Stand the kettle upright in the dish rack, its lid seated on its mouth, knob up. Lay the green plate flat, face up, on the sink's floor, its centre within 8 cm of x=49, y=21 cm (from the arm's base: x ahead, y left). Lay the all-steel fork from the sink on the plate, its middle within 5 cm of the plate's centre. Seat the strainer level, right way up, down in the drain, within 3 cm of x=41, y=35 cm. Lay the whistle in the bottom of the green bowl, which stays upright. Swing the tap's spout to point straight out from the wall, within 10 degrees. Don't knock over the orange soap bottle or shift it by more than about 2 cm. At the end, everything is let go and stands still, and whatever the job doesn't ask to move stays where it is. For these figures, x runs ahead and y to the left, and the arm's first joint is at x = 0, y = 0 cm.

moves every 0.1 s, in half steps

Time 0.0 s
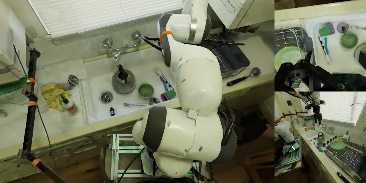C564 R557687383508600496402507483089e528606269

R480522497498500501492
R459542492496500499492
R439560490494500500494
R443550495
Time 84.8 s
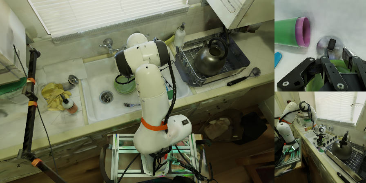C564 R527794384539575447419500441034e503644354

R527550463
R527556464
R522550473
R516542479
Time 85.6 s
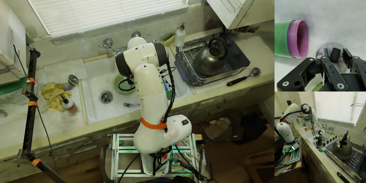C564 R532803377541574446420500440034e502649356

R503516497
R502512499
R502512499504500505466
R502512499504500505466
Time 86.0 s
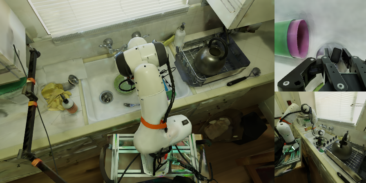C564 R532804377540574446420500440028e502649357

R501510497503500503468
R499508496501500504476
R496508495501500504477
R494506496501500502483
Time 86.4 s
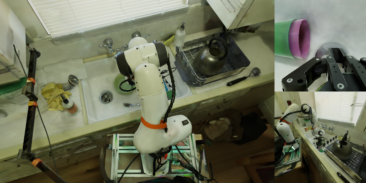C564 R533804377540575447420500440017e503649357

R494506494501500502483
R494506494501500502483
R494506494
R494506494
R494506494
R494506494
R494506494
R494506494
R494482494
R494458494
R494416494
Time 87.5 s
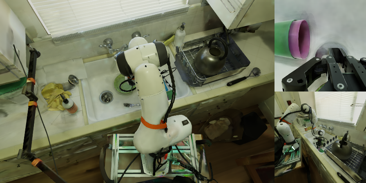C564 R533804377540575447420500440017e503647356

R494378496
R495388498
R498410494
R500442489
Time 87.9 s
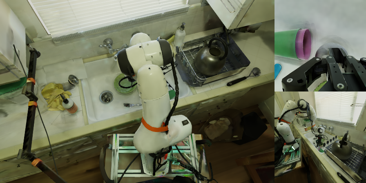C564 R532793378539577449420500440017e505639351

R502464487
R504476488
R504478492
R503478497
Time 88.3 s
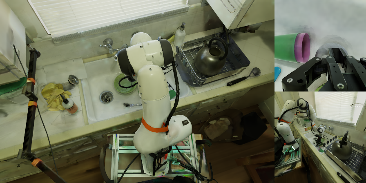C564 R532791376539576447420500440017e506637350

R500482500
R499486503
R498494501
hold
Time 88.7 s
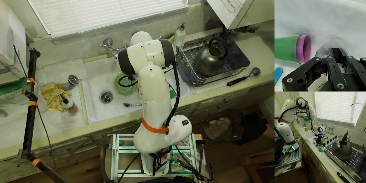C564 R532789377539575447420500441017e506636349

hold
hold
hold
hold
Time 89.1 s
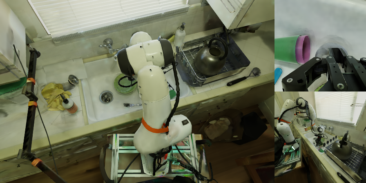C564 R532788376540575447420500440017e506636349

R501504502
R501504502
R501504502
R501504502
R499504503
R510468528501486502490
R521430556501470502490
R529394581503458501490
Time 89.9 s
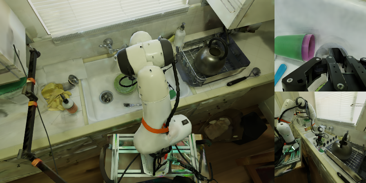C564 R534785380544575451426499433017e506634348

R531368591503454501490
R533358586501452504490
R538356576501452504490
R548360561499454504490
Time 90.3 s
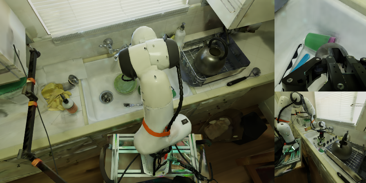C564 R540766395554576464445500417017e509625339

R555362546499454504490
R565364527499456504490
R571364513498456505490
R579364501498456507490
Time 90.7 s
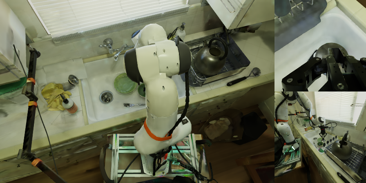C564 R549750402560576475463499407017e514617330

R583362493498458507490
R586366492499458509490
R589370493501458508490
R594380502501458508490
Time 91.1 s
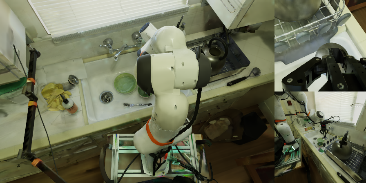C564 R564728403562577488487495401017e524608313

R597390509503456508490
R601404521505456507490
R606414529506454506490
R599432532506460504490
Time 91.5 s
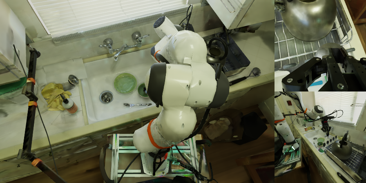C564 R580714406562579501508495400017e531605301

R591446535505464502490
R583454536505468502490
R556468531504476501490
R560468536506478500490
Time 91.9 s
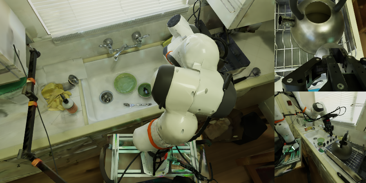C564 R591709409560580510521496402017e534605297

R566464542506476498490
R578462546508474497490
R571466542506480498490
R568470539505482496490
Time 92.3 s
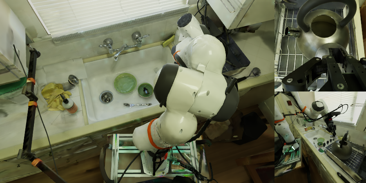C564 R601705413558580518533498406017e536605297

R557474541505484496490
R551478541505484496490
R548482538504488499490
R542484534504490499490
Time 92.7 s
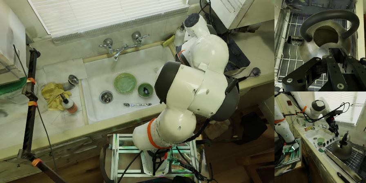C564 R607702416557579523540498408017e536605298

R535486532504492499490
R531488531504494501490
R528488530504494501490
R527488528505494502490
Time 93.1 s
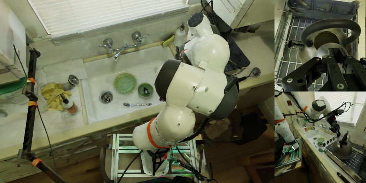C564 R610701417557578525544498410017e537606299

R527488528505496502490
R524490525
R519490523
R514492520
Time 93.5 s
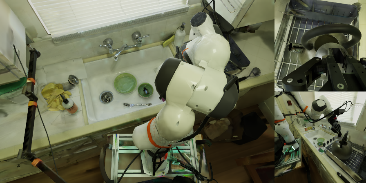C564 R612701418556578526545498411017e537606300

R511492519
R511494519
R511494519
R510494516
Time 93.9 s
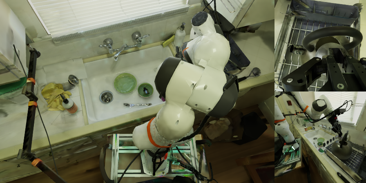C564 R613700420556578528545499411017e537606301

R506496511
R500498506
R497500503
hold
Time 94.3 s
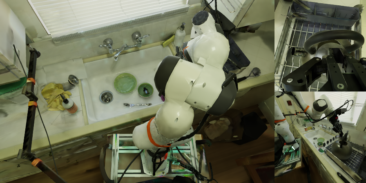C564 R614700421556578528545500411017e536606303

hold
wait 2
R510512503
R520526508
R530540512500502500490
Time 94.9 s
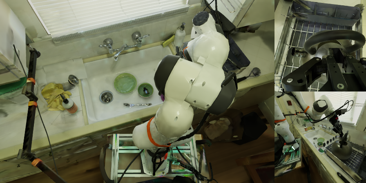C564 R614702421555578528545501411017e536607304

R533544516
R531536516
R530528517
R527518516
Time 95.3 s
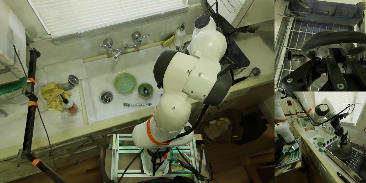C564 R618707423555579528544501410017e536608311

R526512512
R521510510
R515512505
R510512505
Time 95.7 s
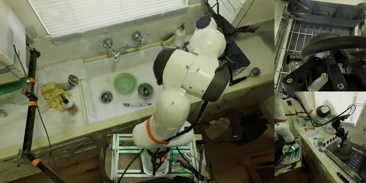C564 R620709424555579527544500410017e536609314

R507514502
R507514502
R506514500
R506510500
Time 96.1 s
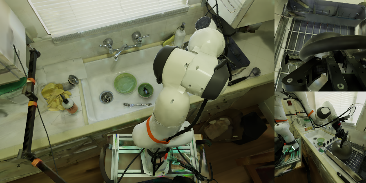C564 R620711424555579527544500410017e536610315

R504506501
R503502501
R502502499
hold
hold
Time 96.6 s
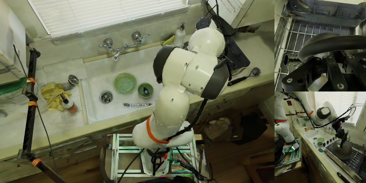C564 R621712424556578528545500410017e536610316

hold
hold
hold
hold
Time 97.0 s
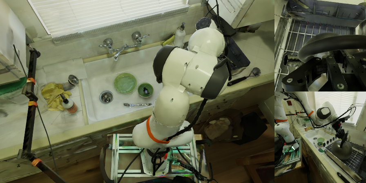C564 R621712424556578528544500410017e536610316

R498502501499502498525
R498502501499502498525
R497502499497502499525
R499502498497502499524
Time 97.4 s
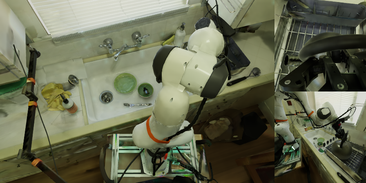C564 R621712425556578528544500410026e536610316

R501498497497502499516
R503494497497502499507
R503494497
R502494499
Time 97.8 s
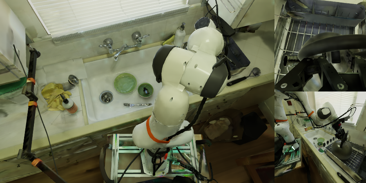C564 R621712424556578526543499410041e536610317

hold
hold
hold
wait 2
R479474489
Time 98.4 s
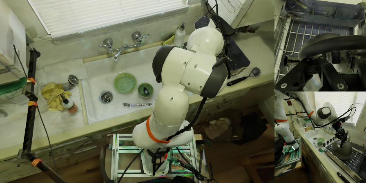C564 R621712425557578526543499410041e536610316

R461446480
R451412475
R445390471
R433420463502500506500
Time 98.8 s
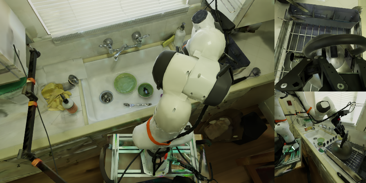C564 R616700424558577525542498409041e535608308

R425458457500502506500
R415512452498502507493
R411548454496504508493
R411568456496506508494
